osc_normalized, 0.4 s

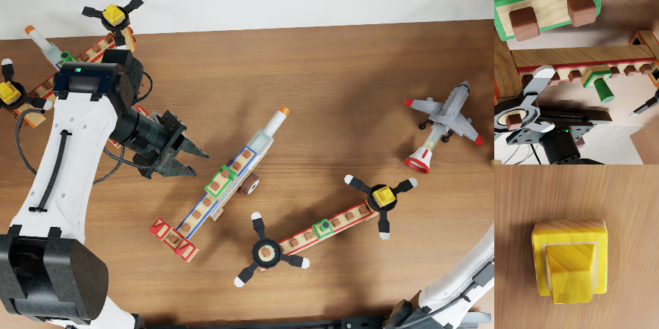R 339 -561 66, -2 2 -100, -99 -14 2, 58. L 294 107 239, -17 -63 -76, 68 -63 37, 28. Camera 30 27 893, 36 -1 -93, -5 -100 -1

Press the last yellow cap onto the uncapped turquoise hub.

[0.002, -0.001, -0.218, 0.001, -0.004, 0.044, -0.21, 0.000, 0.000, 0.000, 0.000, 0.000, 0.000, 0.38]
